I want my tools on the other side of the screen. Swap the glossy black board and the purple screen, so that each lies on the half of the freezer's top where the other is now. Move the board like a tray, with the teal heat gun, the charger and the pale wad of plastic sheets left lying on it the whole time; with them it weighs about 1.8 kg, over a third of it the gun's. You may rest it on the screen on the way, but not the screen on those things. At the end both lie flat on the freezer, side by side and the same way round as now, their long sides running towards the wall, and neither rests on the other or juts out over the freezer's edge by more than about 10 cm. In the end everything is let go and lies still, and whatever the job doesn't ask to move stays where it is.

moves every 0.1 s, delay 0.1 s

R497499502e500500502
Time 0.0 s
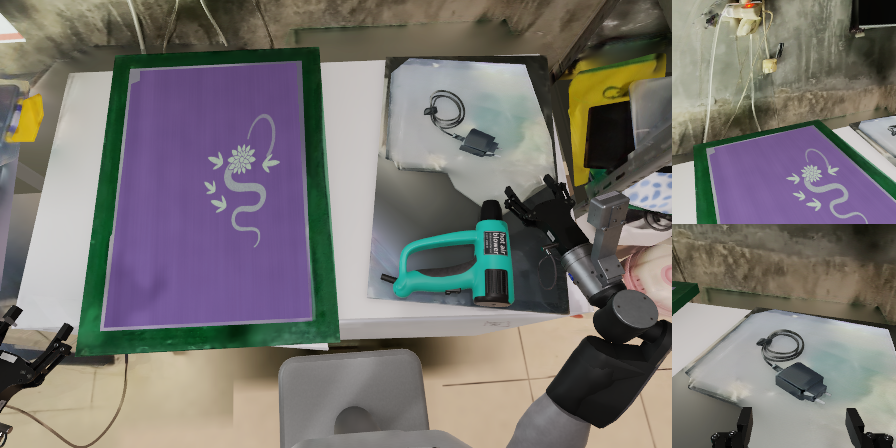C572 R587678327469527591595503531070e582705205 L403644262528526592596501471071e426667143

R489495507501498501500e502500506
R476490513503494502500e503499512
R465486519504492503500e505499519
R454482524504490503500e507497524
R444480526504488503500e509496530
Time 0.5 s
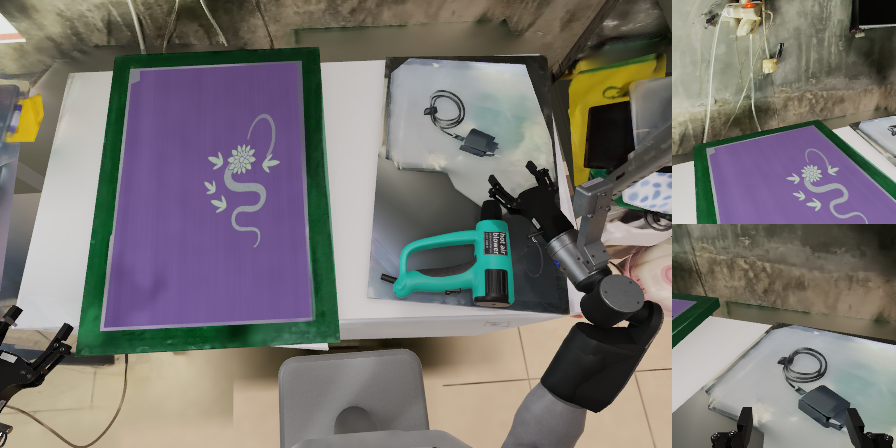C572 R576675333461522589592505539070e583705210 L403644262528526592596501471071e426667143

R437479525504487503500e509494533
R431479523504486502500e510491535
R427482520503486500500e511488538
R427487517501486498500e511485539
R427494513500487497500e512482540
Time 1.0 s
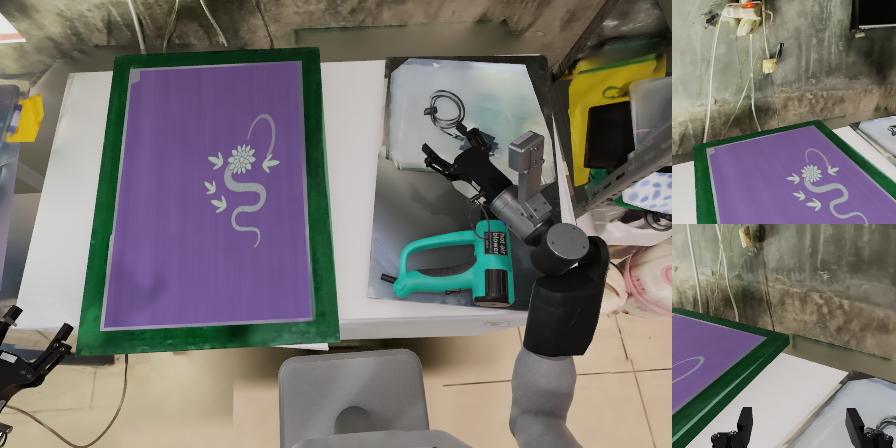C572 R542666344441516579580506559070e588701226 L403644262528526592596501471071e426667143

R433501511499489495500e513479538
R439511509497490492500e513477537
R450518508496492490500e512474536
R461524509496495489500e513473532
R473530511496498488500e513472528
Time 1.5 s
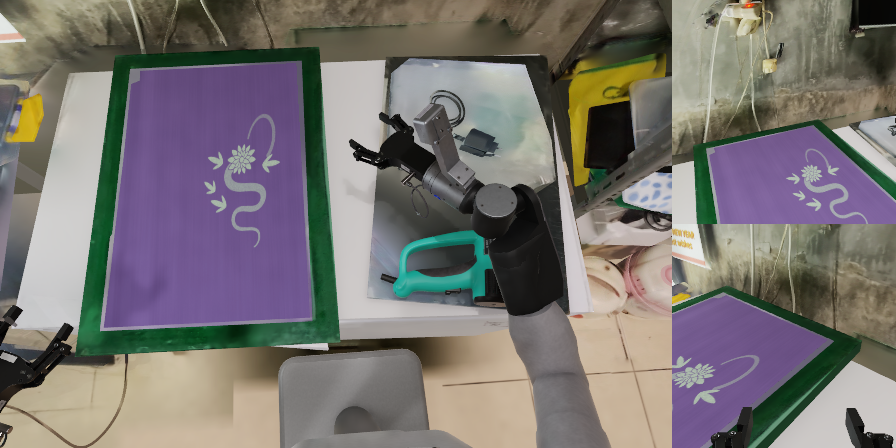C572 R512671350430527566569502572070e594690244 L403644262528526592596501471071e426667143

R485534512496500487500e512472525
R496535514496502487500e511473522
R506534516497503487500e510475518
R513531516498504488500e510477515
R518526515498505489500e509479512
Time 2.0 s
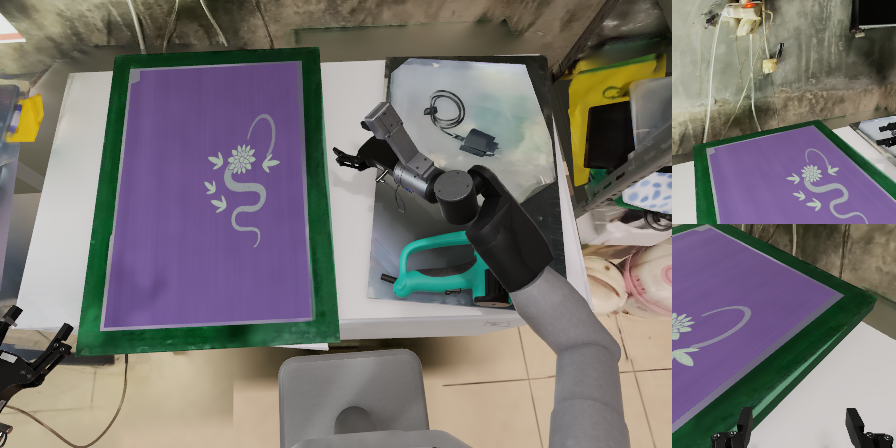C572 R507689356439546565570494571070e600678255 L403644262528526592596501471071e426667143

R518521513498505491500e507483509
R515515511499504493500e505487506
R511508507500502496500e503492504
R505502503e502497501
R502500502
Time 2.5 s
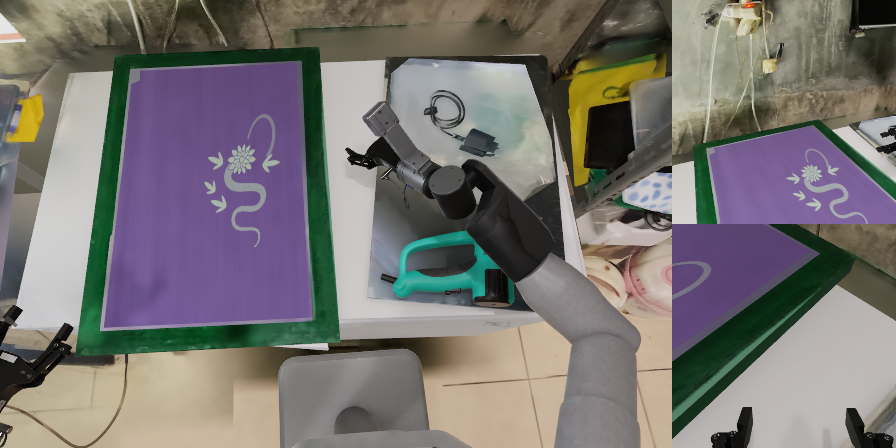C572 R513697360449554567573487567070e603671258 L403644262528526592596501471071e426667143

hold
hold
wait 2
R493513499
R487527499
R483537497
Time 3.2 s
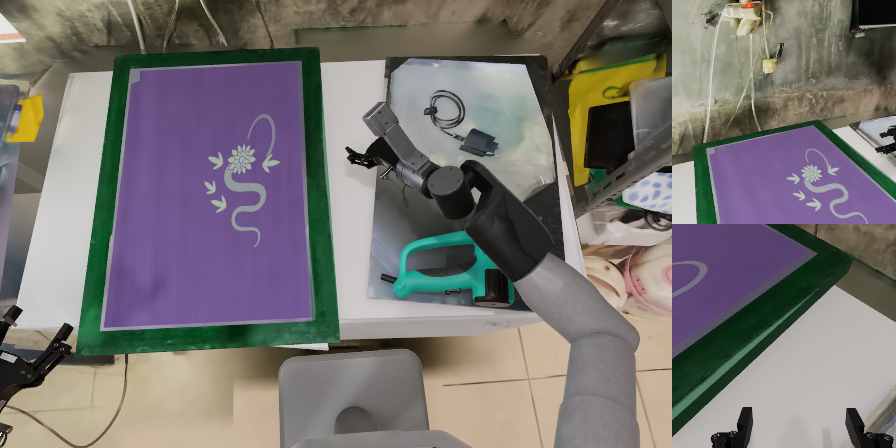C572 R512699361449554567574486566070e602672259 L403644262528526592596501471071e426667143

R488527497
R479512496
R469502496
R460500494
R474500496
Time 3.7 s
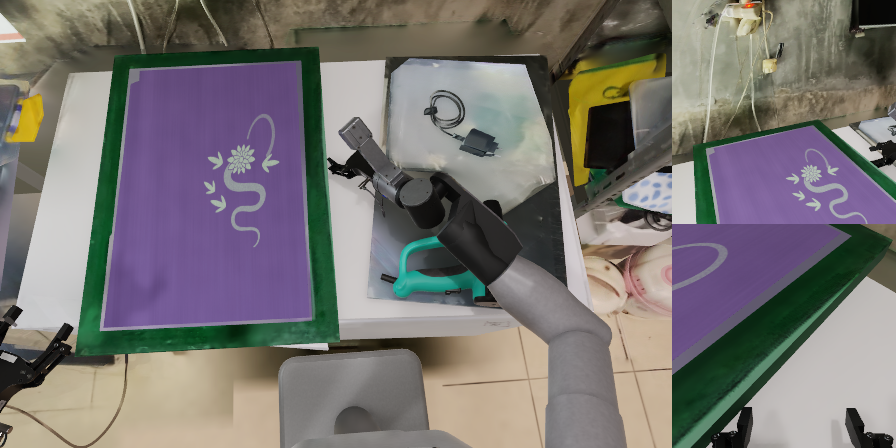C572 R504708360450554567574486566070e595676259 L403644262528526592596501471071e426667143

R470499493
R466500494
R457499492
R469499492
R471499494
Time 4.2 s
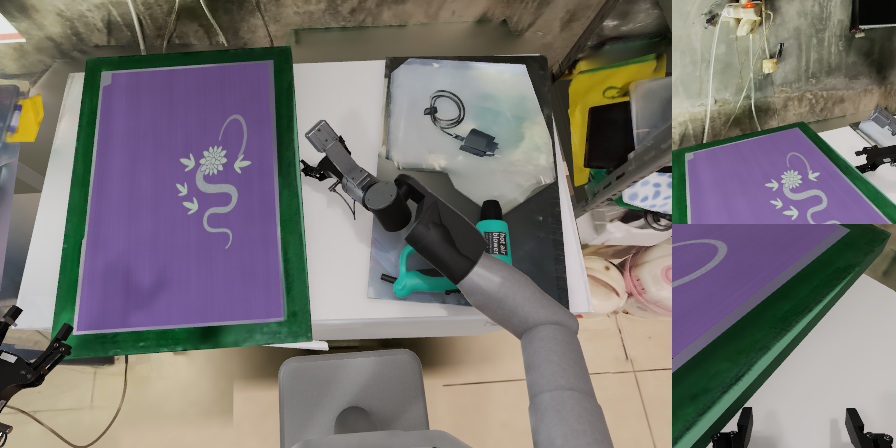C572 R488708358450554567574486566070e583678263 L403644262528526592596501471071e426667143

R468500496
R457499492
R469498492
R491483496
R507469500
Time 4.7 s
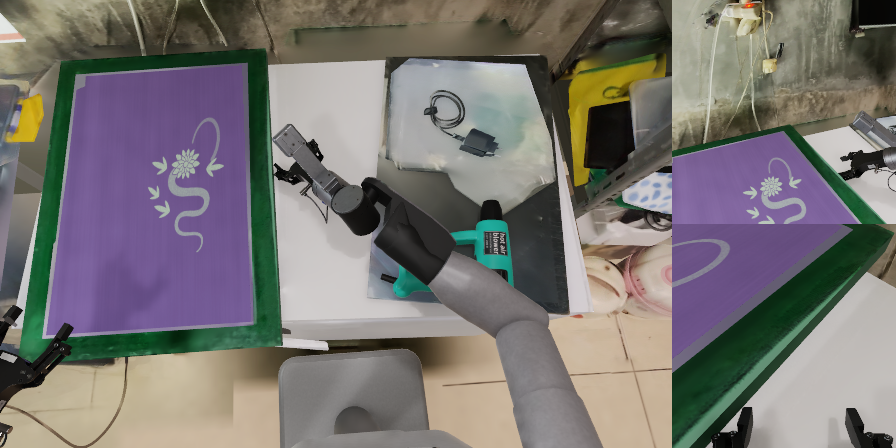C572 R475708356449555567573487567070e573678264 L403644262528526592596501471071e426667143

R512458503
R514459503
R509474502
R503490502
hold
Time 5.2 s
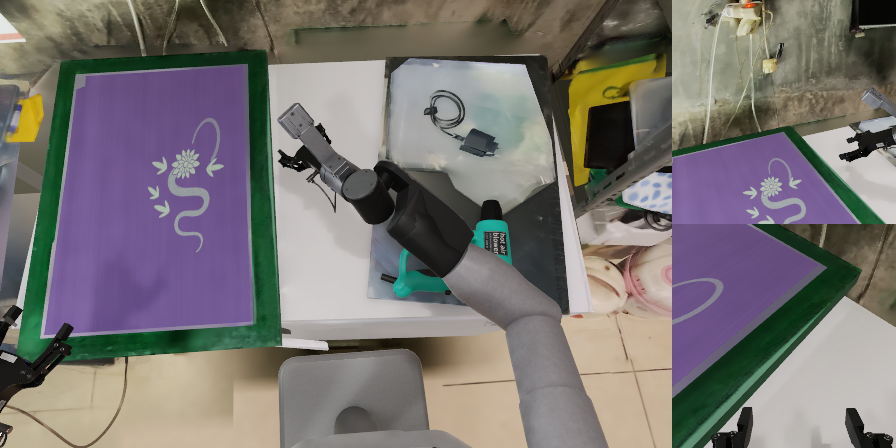C572 R479693357449554567573487567070e577674266 L403644262528526592596501471071e426667143

hold
R505501502e503499501
R516503508500500498500e511494502
R532505517500500496500e522488504
R551506525500500495500e533481504
R571506532500501494500e544475502
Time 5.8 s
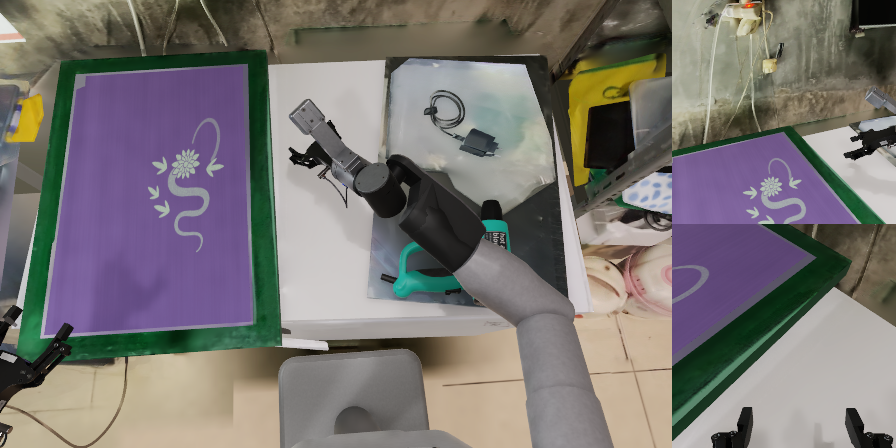C572 R484694359450556566572486568070e580672267 L403644262528526592596501471071e426667143

R590504535500502493500e552470498
R607499535500504493500e556465492
R622493531499505494500e559461485
R634487523498507495500e559460477
R643480513498508497500e557460468
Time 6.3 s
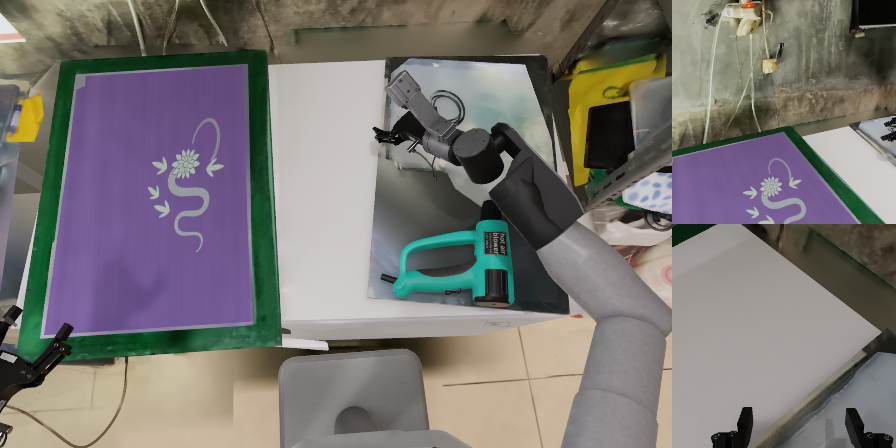C572 R534696373457562565572481567070e608655263 L403644262528526592596501471071e426667143

R643475500498509499500e553463460
R643473487498510501500e547467453
R633472474498510503500e541472449
R623474465499510504500e534478448
R606476459499509505500e526484449
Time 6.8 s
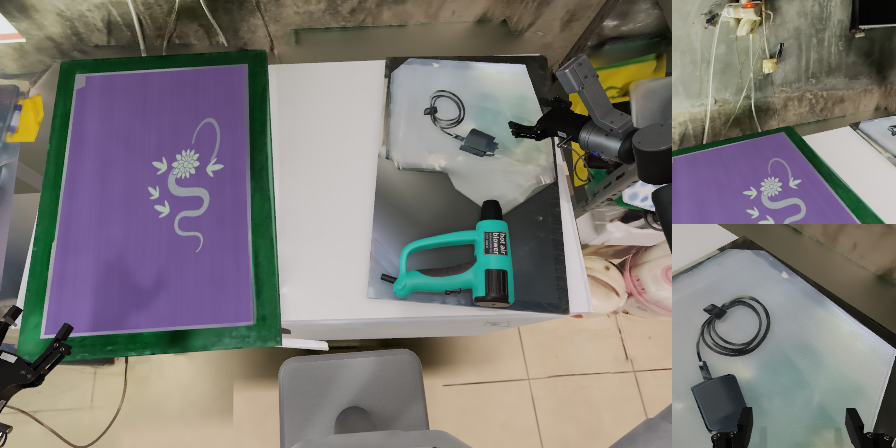C572 R601684366463565567580486558070e631639242 L403644262528526592596501471071e426667143

R589481456499508506500e520490454
R569485460501507506500e514494460
R550491468501505504500e509497470
R528495480500503503500e504499483
R512497492e502499493
